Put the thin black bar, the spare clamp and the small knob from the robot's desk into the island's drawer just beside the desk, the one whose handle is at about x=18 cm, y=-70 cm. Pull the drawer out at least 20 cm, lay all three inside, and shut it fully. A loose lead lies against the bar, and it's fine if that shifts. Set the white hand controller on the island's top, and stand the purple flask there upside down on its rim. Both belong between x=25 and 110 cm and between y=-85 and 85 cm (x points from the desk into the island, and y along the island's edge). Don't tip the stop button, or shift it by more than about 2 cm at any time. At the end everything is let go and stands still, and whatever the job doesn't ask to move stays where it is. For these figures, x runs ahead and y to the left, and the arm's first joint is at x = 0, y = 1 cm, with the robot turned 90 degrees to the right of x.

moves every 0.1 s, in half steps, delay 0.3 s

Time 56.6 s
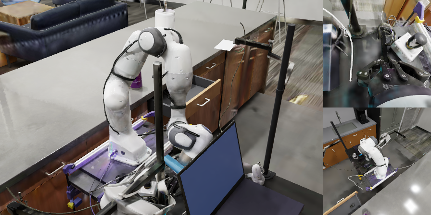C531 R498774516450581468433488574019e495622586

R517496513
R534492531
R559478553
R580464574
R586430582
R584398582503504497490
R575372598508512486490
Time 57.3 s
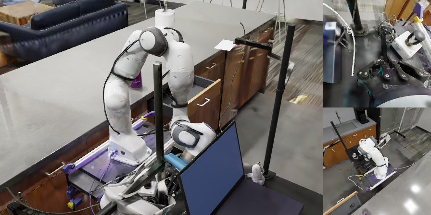C531 R504773520449579466432488573019e494620588

R567356616512522474490
R556364648519534458490
R546376673523542444490
R536390693527548437490
R527398702528550433490
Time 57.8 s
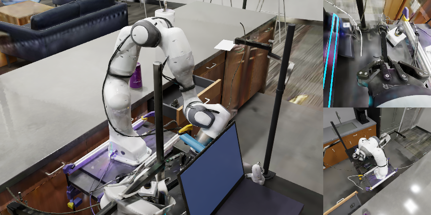C531 R520753535452582469436492576019e479612591

R523402707528550435490
R523404707527552437490
R520418711523552444490
R520432711519554449490
R516456711513556462490
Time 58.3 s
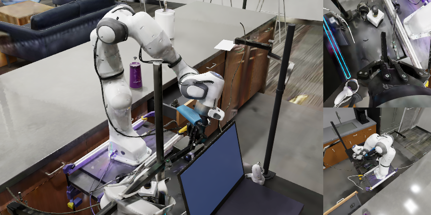C531 R530735566478597489460501592019e448605586

R512476710510558474490
R511490708509560484490
R512500704509560490490
R514504703514560494490
R519508700520560498490
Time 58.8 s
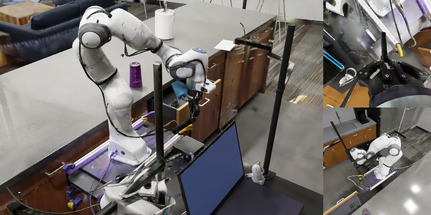C531 R533726605497600499492501600019e431606583

R526508698523560499490
R531506697527562502490
R532506700529560507490
R531508702531560509490
R533508702531560514490
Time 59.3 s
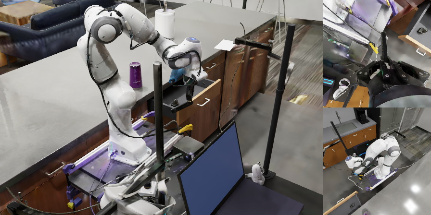C531 R533725642500599511528489595019e438604590

R533512702532560518490
R535526703532558524490
R538540701532556526490
R540568694529554530490
R540592687526552531490
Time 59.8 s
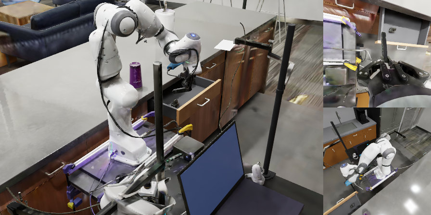C531 R534725679498595531560476576019e452605602

R540614679524548532490
R542628673522546532490
R540638665519542529490
R538644658518536524490
R535642642514528517490
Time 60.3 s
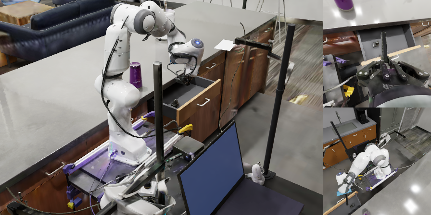C531 R535738713490587549583481552019e469612622

R530640630510522509490
R525630610507516504490
R523620599504512499490
R521606584503510497490
R522594573504508495490
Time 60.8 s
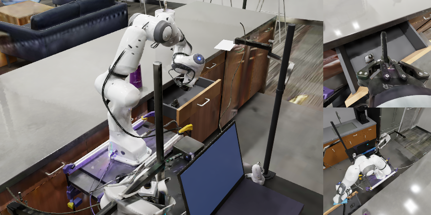C531 R535762737485582556592490539019e484630641

R521578561504508495490
R522568551504508495490
R525552537504508495490
R525540528504508495490
R524524518504508495490
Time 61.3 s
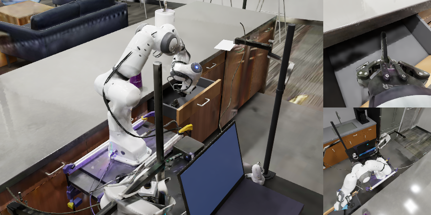C531 R533778750485581556592490538019e490645652

R524514509502508494490
R522506504502508494490
R520504502501508496490
R519504499501508496490
R520504498501508496490
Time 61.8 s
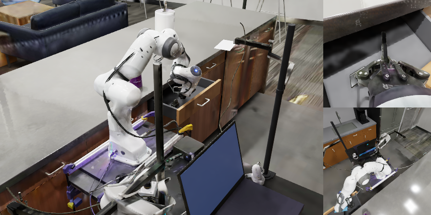C531 R534783753486581557592490538019e491651655

R515506498501506496490
R509504498
R504502499
hold
hold
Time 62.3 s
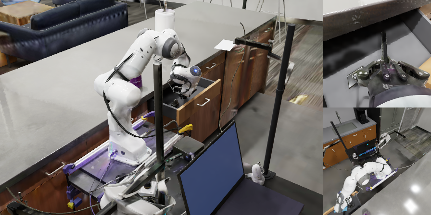C531 R536783753489581557593488535019e491651655

hold
hold
hold
hold
hold
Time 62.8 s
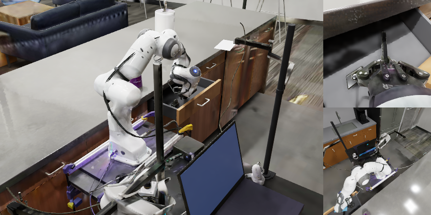C531 R536784753489581558593487534019e492652655

hold
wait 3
R502484488500500500529
R505468476500500500529
R508444459500500500529
R507422442500500500521
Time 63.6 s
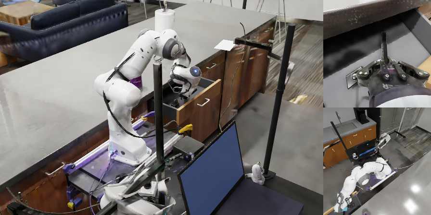C531 R536783753489581558593487534019e492651654

R502402425498500501512
R495390413
R490374393493496502500
R489364369487494502500
R486366339470490497500
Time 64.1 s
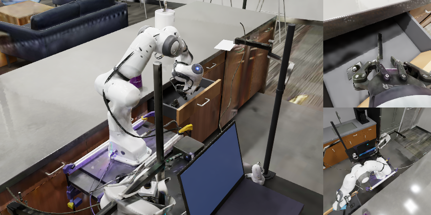C531 R541773748492580559593485533048e490643649

R480368316456490495500
R472380302440490492500
R465388297433492488500
R462404294434492489500
R463418290441492488500
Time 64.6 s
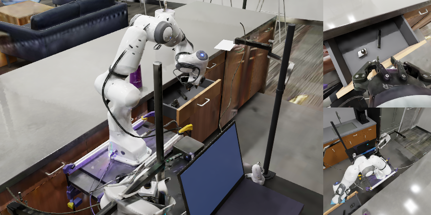C531 R546752725494589545590485542048e481625637

R467440283452490492500
R472456279462490495500
R475474277471488498500
R474484279477488499500
R473488283480484498500
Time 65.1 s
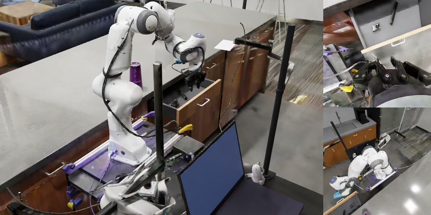C531 R545738691500599511584494554048e467611622

R475490286482482497500
R476488288483480493500
R477488293486480490500
R489488298486480490500
R502490304487478488500
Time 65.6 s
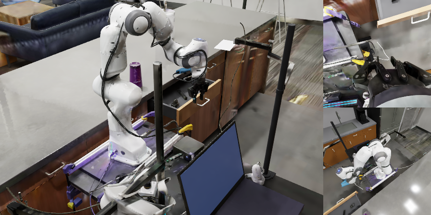C531 R547738653503600496578499562048e460606605

R528492316484478489500
R548494325482478490500
R571498333477480493500
R588504339475480494500
R606510342471480498500
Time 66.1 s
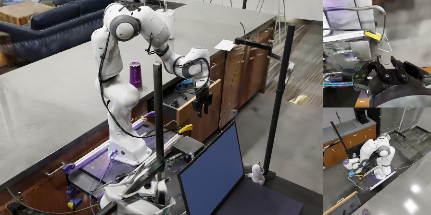C531 R551736616511598486570503571048e455604593

R617520339469480499500
R624530337466480502500
R627538334463480504500
R620548336465484506500
R616556336469486505500
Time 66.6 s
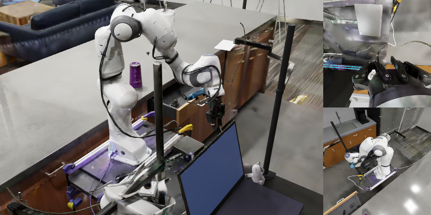C531 R567736588515596475562510578048e463606594

R596562355475488505500
R580564372482492503500
R558554405487494502500
R543542432491496502500e570546517
R530524463
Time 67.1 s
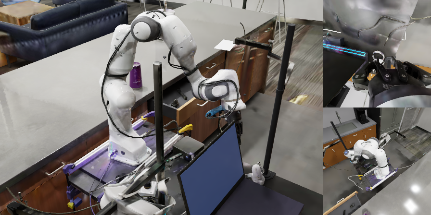C531 R584744560515591462555524580048e483613602

R522512484
R516502490
R511496493
R506496493
R504496493
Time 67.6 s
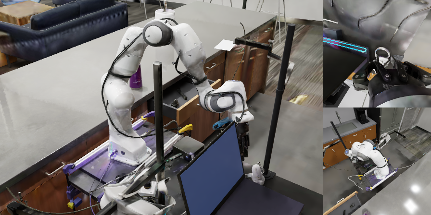C531 R589750553515590459554527580048e493619604

R504498493
R502498494
R501500496
hold
hold
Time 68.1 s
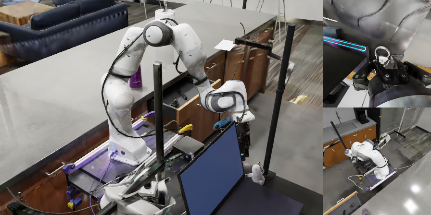C531 R590749552515590459554527580048e493620604

hold
hold
hold
hold
hold
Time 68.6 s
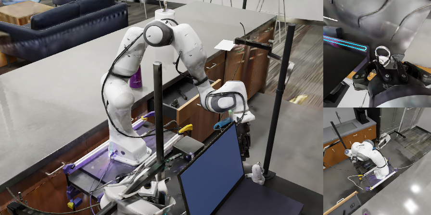C531 R590750552515590459554527580048e493620604

hold
R505518491500500500460
R509536484500500500460
R514560473500500500460
R519578464500500500467
R522586461502500501477
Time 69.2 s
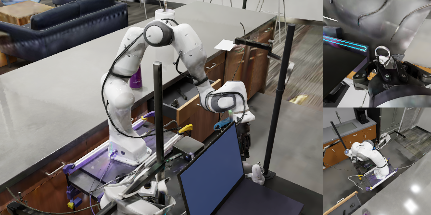C531 R590751552516590459554527580035e495621604

R524586463502500501487
R522578469
R520568475
R518556480
R517546484
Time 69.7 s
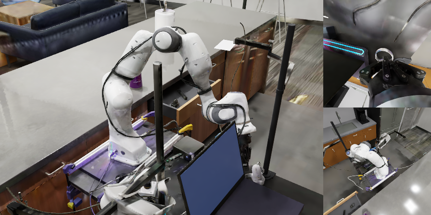C531 R592764545515590458555528579002e504629604

R516536490
R513530491e519524491
R509520497
R506514500
R505508504
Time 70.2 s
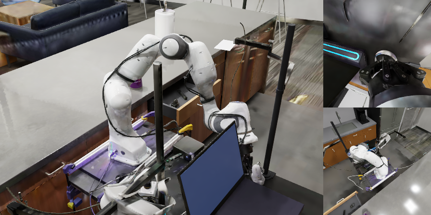C531 R594772541515589458555528579003e510635603

R503504503
R503504505
R501504504
R501504504
hold
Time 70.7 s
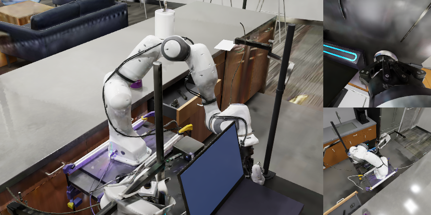C531 R595773541515589458554528579003e511637603

hold
hold
hold
hold
hold
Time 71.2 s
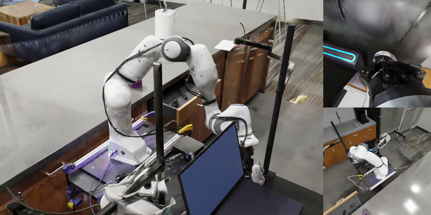C531 R595774541515590459554527580003e511637603

R488496505
R477494508
R451494517
R426494524
R405494532
R390494538
R386494545
R387494550
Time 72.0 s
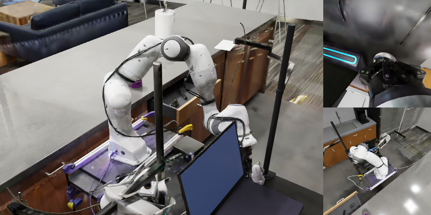C531 R591774542517590459553526580003e510636604

R391494557
R397494565
R403494571e450470569
R409492575e448472570
R417492569
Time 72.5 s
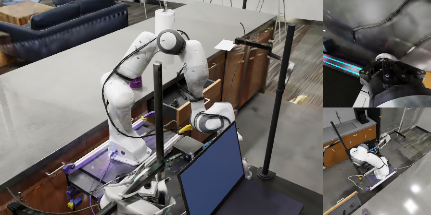C531 R576774549516590459553527580003e505632613

R426492559
R439482542
R452474529
R460442528502506499497
R465414533502506499497
